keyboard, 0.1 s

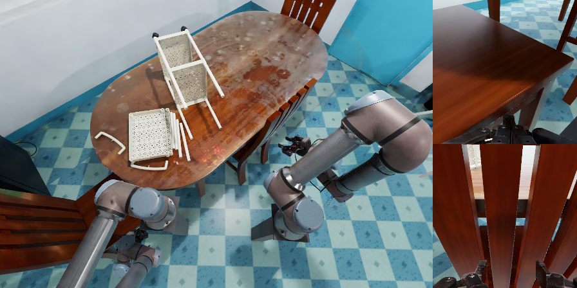R 410 1061 573, -59 50 63, 73 1 68, 64. L -453 1407 136, -1 71 71, 100 0 2, 0. Camera 1021, 1 89 46, 100 -2 0

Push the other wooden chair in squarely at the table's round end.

R> x1 L> d1 r1 w4
